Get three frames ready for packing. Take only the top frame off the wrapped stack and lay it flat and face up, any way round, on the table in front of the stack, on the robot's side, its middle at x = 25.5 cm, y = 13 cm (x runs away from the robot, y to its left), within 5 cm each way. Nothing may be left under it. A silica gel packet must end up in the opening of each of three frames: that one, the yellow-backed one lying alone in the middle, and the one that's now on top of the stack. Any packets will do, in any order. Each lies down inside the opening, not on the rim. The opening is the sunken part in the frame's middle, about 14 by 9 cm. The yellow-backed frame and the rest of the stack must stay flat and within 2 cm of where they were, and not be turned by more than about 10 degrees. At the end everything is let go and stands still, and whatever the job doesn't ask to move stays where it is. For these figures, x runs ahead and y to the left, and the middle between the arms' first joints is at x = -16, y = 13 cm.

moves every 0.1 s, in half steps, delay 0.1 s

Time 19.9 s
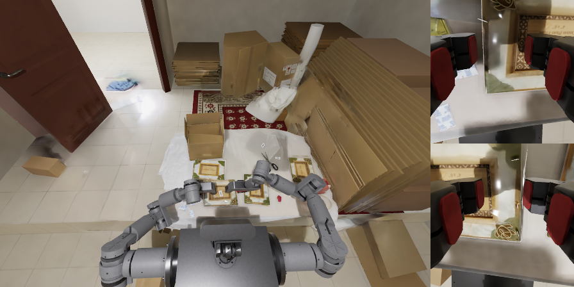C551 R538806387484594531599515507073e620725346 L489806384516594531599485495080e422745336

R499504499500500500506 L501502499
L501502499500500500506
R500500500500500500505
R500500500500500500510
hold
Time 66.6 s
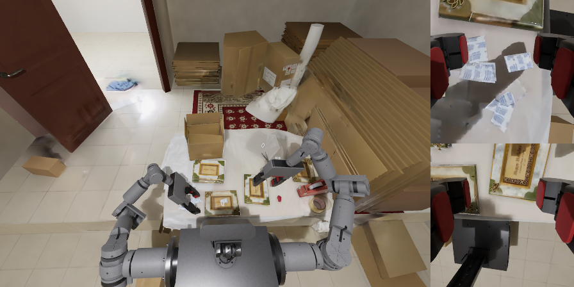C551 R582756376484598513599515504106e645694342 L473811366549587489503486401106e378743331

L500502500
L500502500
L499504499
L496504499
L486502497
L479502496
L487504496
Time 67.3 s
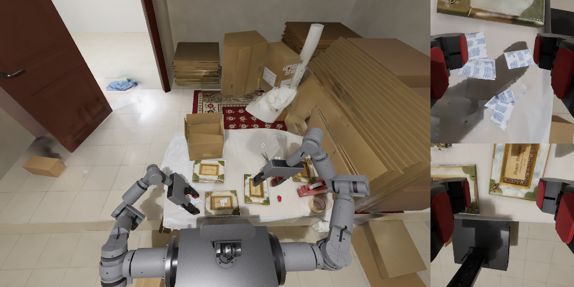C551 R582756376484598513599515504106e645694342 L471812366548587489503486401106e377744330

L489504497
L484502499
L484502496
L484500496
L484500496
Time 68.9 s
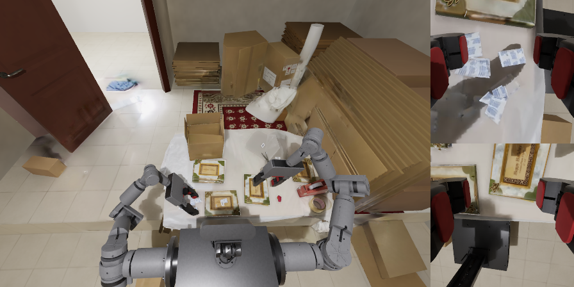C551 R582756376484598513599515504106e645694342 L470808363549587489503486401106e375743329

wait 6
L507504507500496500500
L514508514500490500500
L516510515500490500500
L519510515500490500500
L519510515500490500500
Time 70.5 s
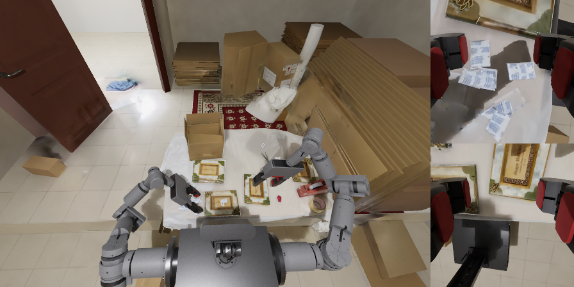C551 R582756376484598513599515504106e645694342 L475812368549587495514486402106e378746329

L501502499
L499504499
hold
L497502500
L496502499
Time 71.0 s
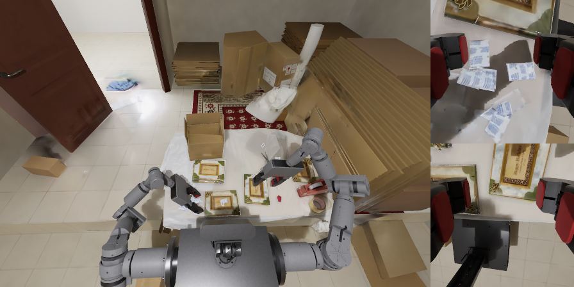C551 R582756376484598513599515504106e645694342 L476813367549587495514486402106e378747329

L493504496
L489502492
L491500494
L490502496
L489502494
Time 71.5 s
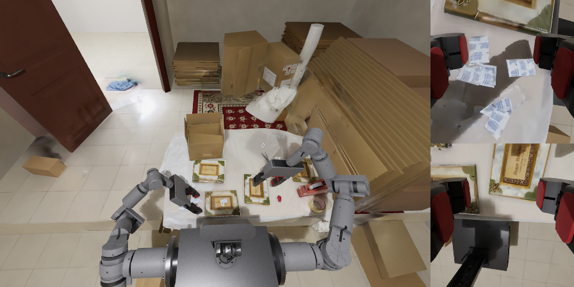C551 R582756376484598513599515504106e645694342 L474813367550587495514487402106e376747327

L491502494e483494495
L493504496e484494496
L491504497
L491502494
L493502496
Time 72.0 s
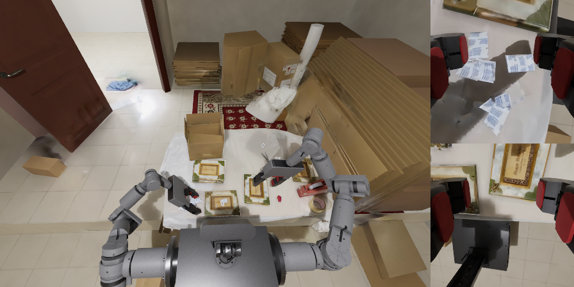C551 R582756376484598513599515504106e645694342 L472813366550586496514487402106e374746326

L493502496
L491502497
L491502497
L493500496
L493502496
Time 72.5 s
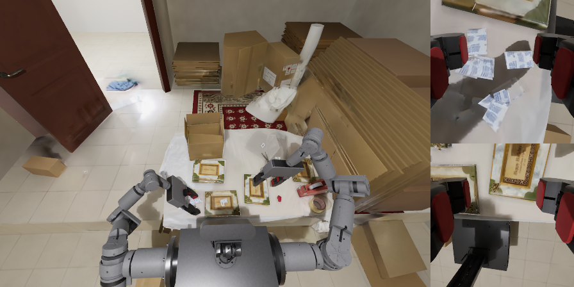C551 R582756376484598513599515504106e645694342 L471813365550586496513487402106e372747325

L493502499
L496502499
L494502497
L494502497e486492497
L494502497e486490497
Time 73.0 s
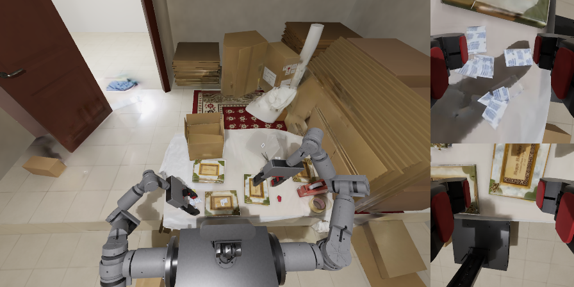C551 R582756376484598513599515504106e645694342 L470813365551586495513487402106e371746324

L491502497
L491502497
L494502497
L494502497
L493502499
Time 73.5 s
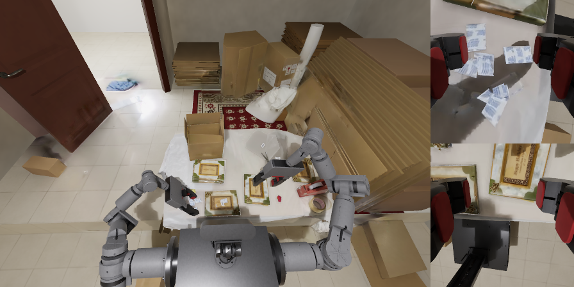C551 R582756376484598513599515504106e645694342 L469813364551586496513487402106e369745324

L494502497
L497502497
hold
hold
hold
L500500500500500500500
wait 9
L496502496499510501500
L493502493499520501500
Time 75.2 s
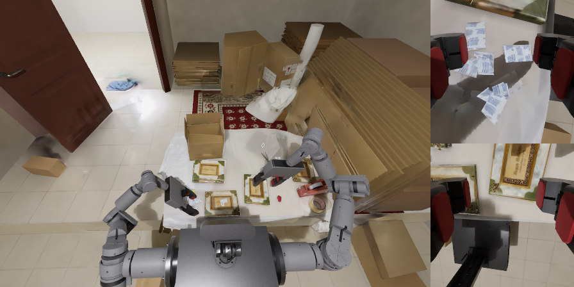C551 R582756376484598513599515504106e645694342 L468813364551586495511487401106e369745324

L490500487499528501500
L487500482499532501500
L483498483499532501500
L481500485500530500500
L480500492500524500500
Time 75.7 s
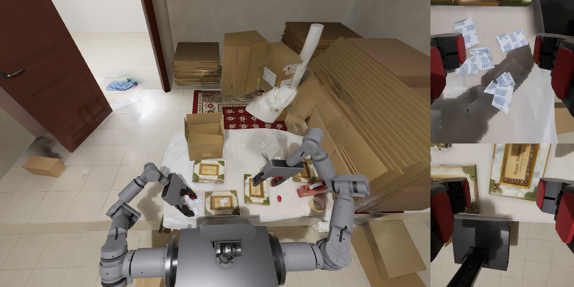C551 R582756376484598513599515504106e645694342 L464813362546587482485488402106e373740330

L479500499499518501500
L486500500499510501500
L486500500
L483500500499502501500
L484500502
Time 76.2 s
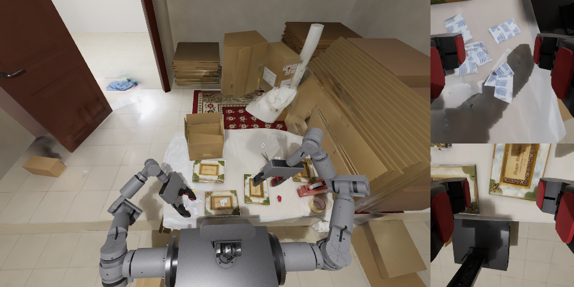C551 R582756376484598513599515504106e645694342 L460813361544587476472488405106e375737333

L489502503
L489502503
L487500502
L487500502
L489504500
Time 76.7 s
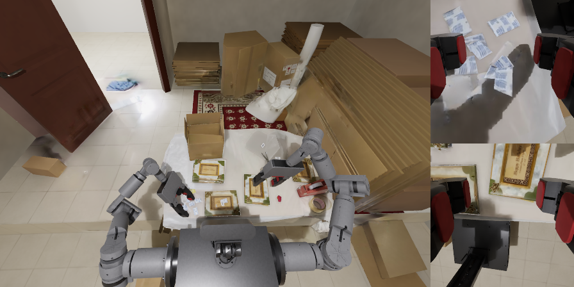C551 R582756376484598513599515504106e645694342 L458813361543587475472487405106e374736333

L489504500
L490500502
L490500502
L492502500
L493502501
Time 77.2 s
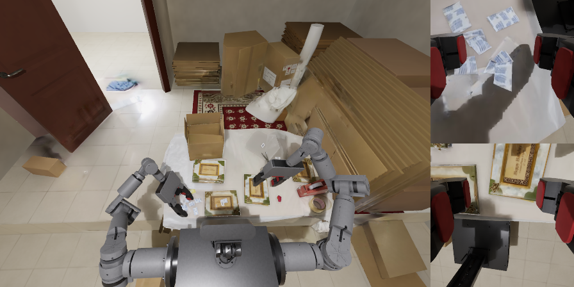C551 R582756376484598513599515504106e645694342 L455813362543587475472487405106e373735333

L493502501
L493502501
L493500501
L492502500500496500500
L492502500
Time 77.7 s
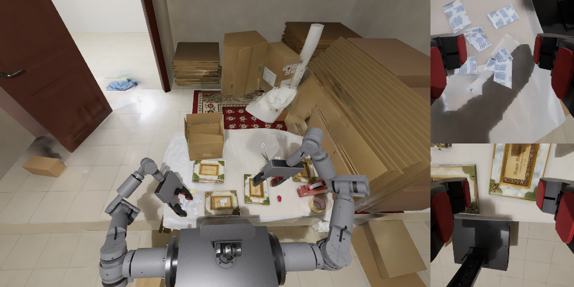C551 R582756376484598513599515504106e645694342 L454813362544587476472488405106e372735332

L493502501
L494502503
L493500501499496501500
L492500500
L493502501
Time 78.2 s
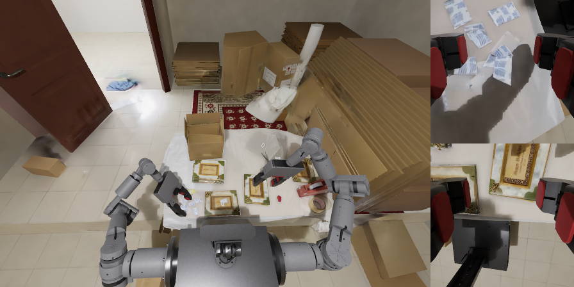C551 R582756376484598513599515504106e645694342 L453813362544587476473488404106e371736331

L494502500
L494502500
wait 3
L500500500
hold
hold
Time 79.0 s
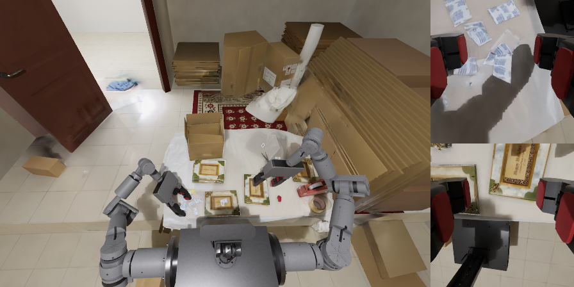C551 R582756376484598513599515504106e645694342 L452813362544587476474487404106e370736331

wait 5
L503500497500498500500
L507500493500494500500
L500502492500494500500
L494500494500496500500
L483500497499494499500
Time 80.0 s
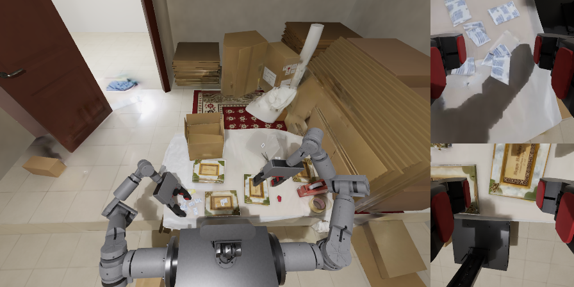C551 R582756376484598513599515504106e645694342 L452813361545587478477488404106e368737329

L475500500500494500500
L472502500500494500500
L477502500
L476500502
L472500500499496501500
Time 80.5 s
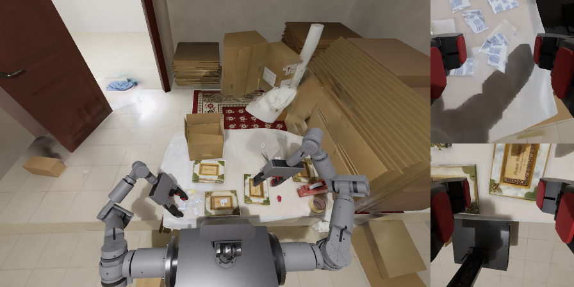C551 R582756376484598513599515504106e645694342 L447813361546586480480488403106e364737326

L472502500
L472502500500496500500
L472500500
L473502499499496501500
L476502499
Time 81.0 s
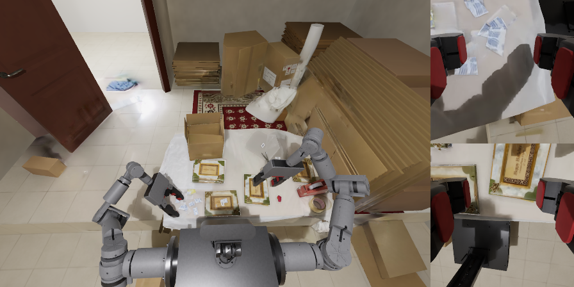C551 R582756376484598513599515504106e645694342 L440813362547586481483488402106e360736323

L480500500
L483500500500498500500
L483502500
L484502499500496500500
L486500500
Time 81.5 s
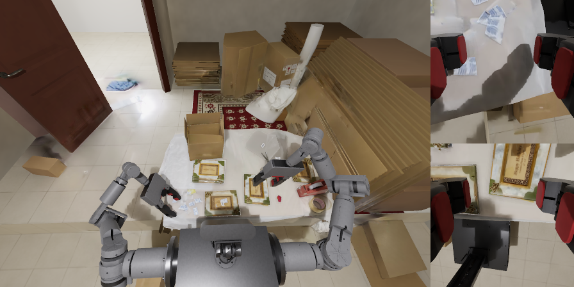C551 R582756376484598513599515504106e645694342 L435813362547586482484488402106e357735321

L486500500
L489500500
L490502499
L490502499
L492500500499498501500
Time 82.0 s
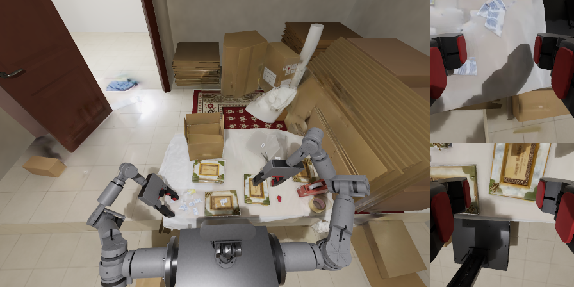C551 R582756376484598513599515504106e645694342 L432813362547586482486488402106e356735319

L493500499
L494500500
L494500500
L494502500
L494500500
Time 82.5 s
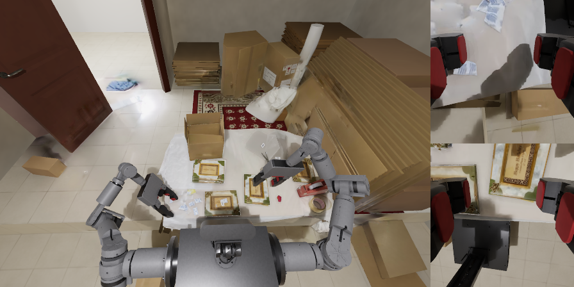C551 R582756376484598513599515504106e645694342 L430814362547586482486487402106e355734319

L494500500500498500500
L494500500
L496500499
L497500500
L496500501
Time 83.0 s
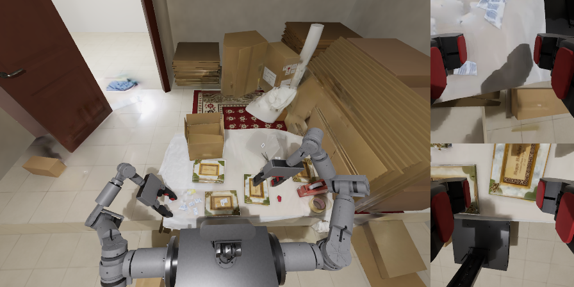C551 R582756376484598513599515504106e645694342 L428814362547586483487487402106e354734318

L494500500
L494500500
L496502499
L497502500
hold
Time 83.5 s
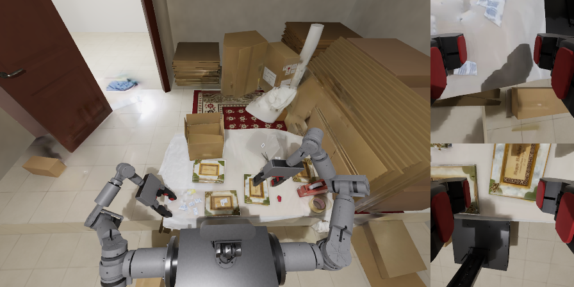C551 R582756376484598513599515504106e645694342 L427814362547586483487487402106e354734318

hold
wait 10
L504500499
L508500497
L507500493
L503500489
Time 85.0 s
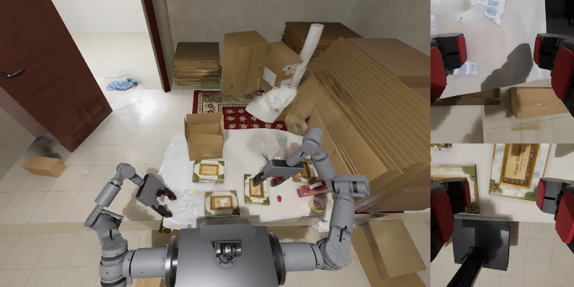C551 R582756376484598513599515504106e645694342 L427814362547587483488487402106e354734317

L489500492
L477500497
L486500497
L483500497
L473500499
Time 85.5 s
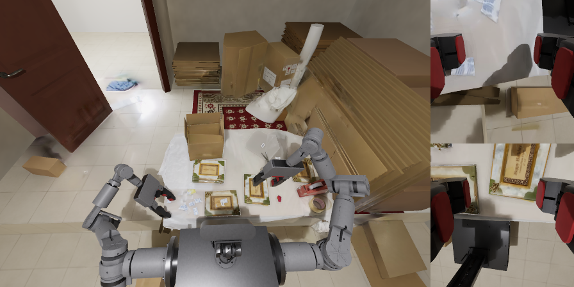C551 R582756376484598513599515504106e645694342 L425814360547586483487488402106e352734316

L480500500
L503500500
L516500498
L514480500
L511460500
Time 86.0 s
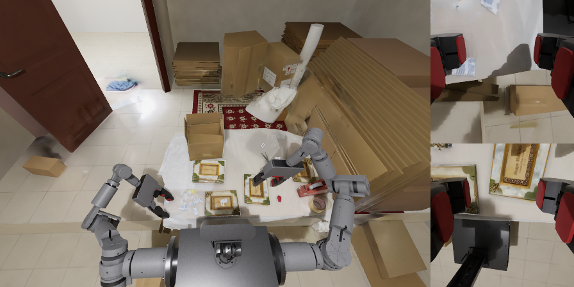C551 R582756376484598513599515504106e645694342 L423813360546587483489487402106e351732316

L494432500
L477408500
L486442500
L500484500
hold
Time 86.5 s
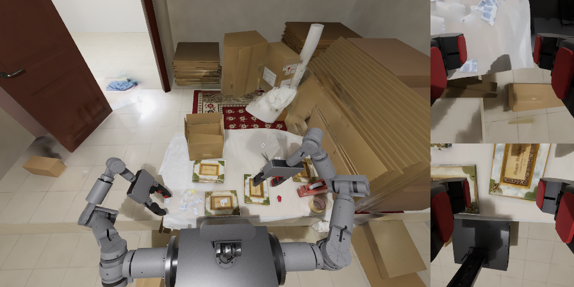C551 R582756376484598513599515504106e645694342 L420799360546587483488487402106e350726318

hold
L501500501499498499500e499500499
L503502503493486499500e497502494
L503506506483470497500e494504492
L500508508476456496500e493504487
L499510516470446496500e490504485
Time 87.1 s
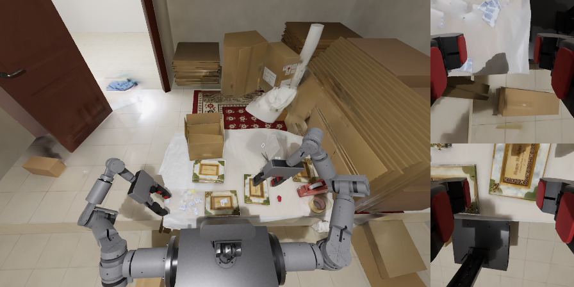C551 R582756376484598513599515504106e645694342 L421800360549585482499480402106e350726317

L496512518465438493500e490502485
L493512524462434493500e487504482
L488514527458432495500e489502483
L483514531456430493500e490502482
L479514533459430493500e488504480
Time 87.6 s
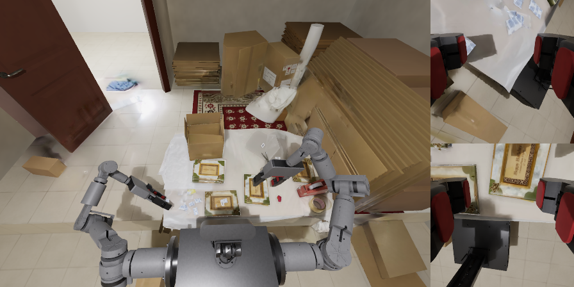C551 R582756376484598513599515504106e645694342 L419803365562578487549449429106e347727313

L475514534462436493500e488502480
L473514530465444493500e491500486
L476512527470454493500e494500489
L483508520479466496500e496500493
L489506511487480499500e496500493
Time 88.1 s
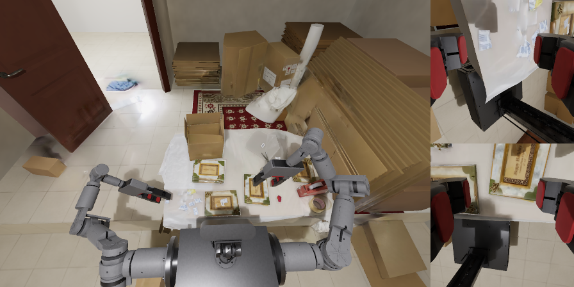C551 R582756376484598513599515504106e645694342 L413807373570571498570430486106e345728308

L494502506496492499500e499498499
hold
hold
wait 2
L503512500
L504524499
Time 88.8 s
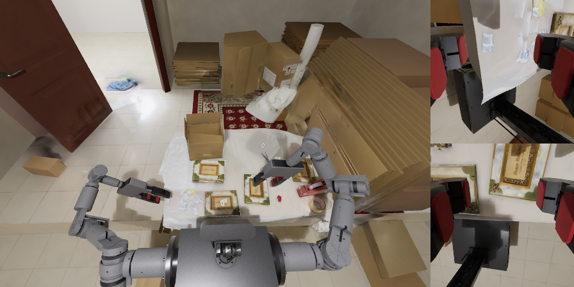C551 R582756376484598513599515504106e645694342 L412807375571571500571429496106e344728307

L504528499
L504528499
L503518500
L501518499
L503524500
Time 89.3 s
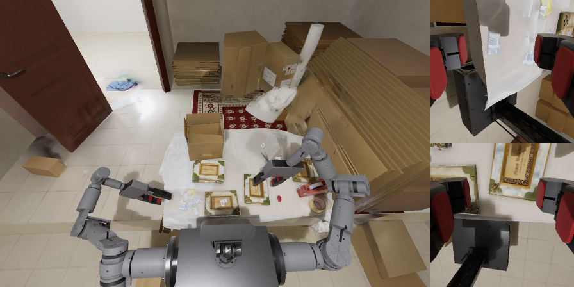C551 R582756376484598513599515504106e645694342 L413813375571570501570429496106e345730307

L504528501
L504528499
L503516500
L503516500
L506524500
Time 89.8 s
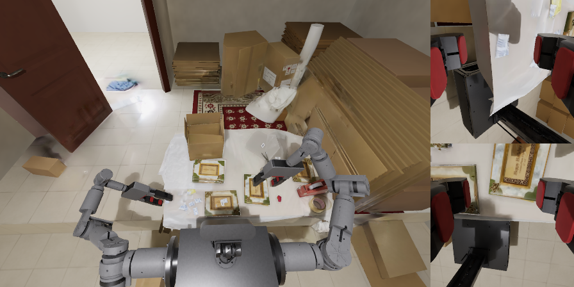C551 R582756376484598513599515504106e645694342 L414819375571570501570429496106e346733307

L504516501
L501504499499500499460
L500500500500500500460
L500500500500500500460
L500500500500500500460
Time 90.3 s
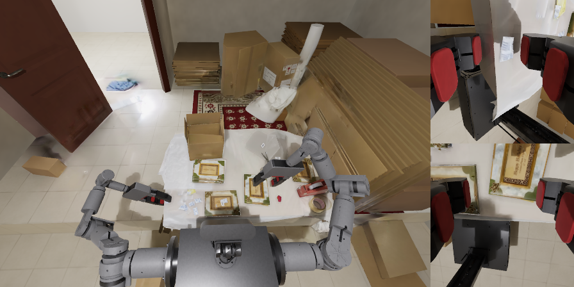C551 R582756376484598513599515504106e645694342 L415822375571570501570429496069e347734308

L500500500500500500476
L500500500500500500479
hold
hold
hold
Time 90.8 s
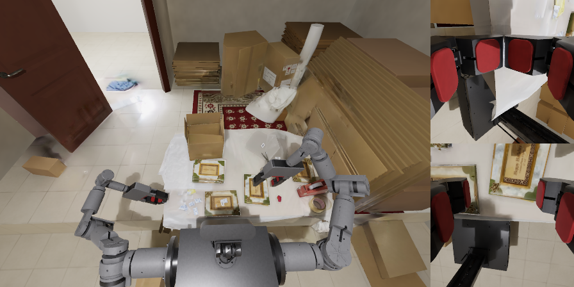C551 R582756376484598513599515504106e645694342 L415822375571570501570429496001e347734308

hold
L494476500
L492450500
L497424500
L504404501
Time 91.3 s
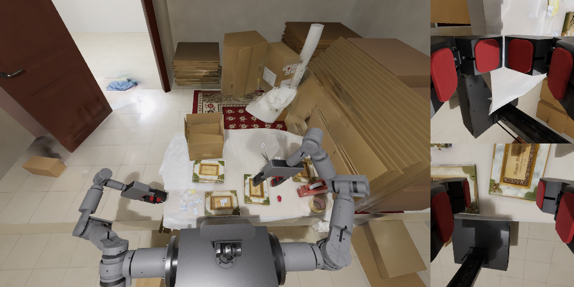C551 R582756376484598513599515504106e645694342 L414817375571570501570429496001e346732307

L516400501
L524402501
L514444500
L503486500
hold
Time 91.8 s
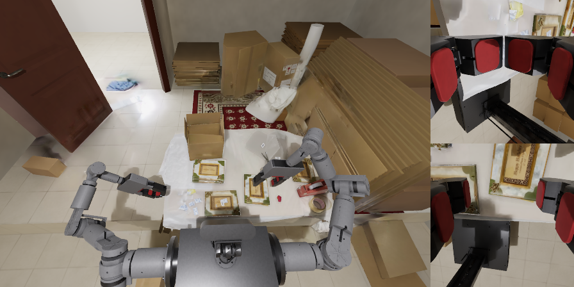C551 R582756376484598513599515504106e645694342 L418794376571570501570429496001e343724307

hold
hold
L518504510504506504499e507502513
L567506540523522514499e527508541
L625492575545538519499e547508569
L669460596561546521499e562502583
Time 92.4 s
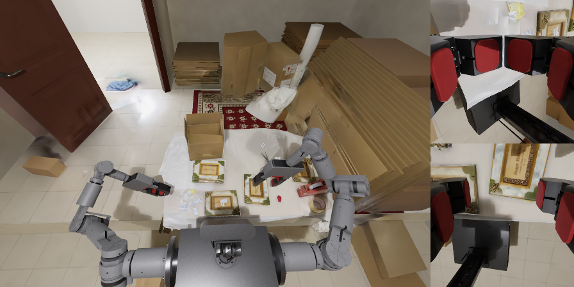C551 R582756376484598513599515504106e645694342 L427796381566575501574436480001e346725312

L671434586561544515499e563492579
L626436554544532507499e546490553
L551470522518512504499e519496521
L507494504
hold
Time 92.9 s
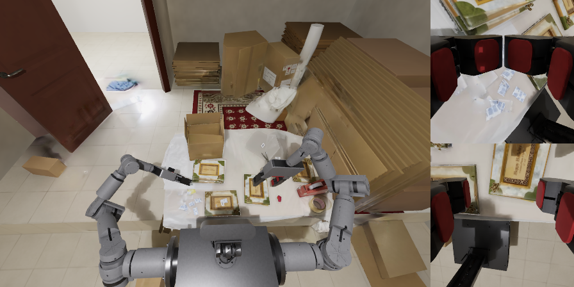C551 R582756376484598513599515504106e645694342 L457784395561578513568457441001e357724326

hold
hold
L509504511504502499499e504504501
L530512541514510500499e520512514
L556520577528518503499e544518532
L579528602540526505499e563524539
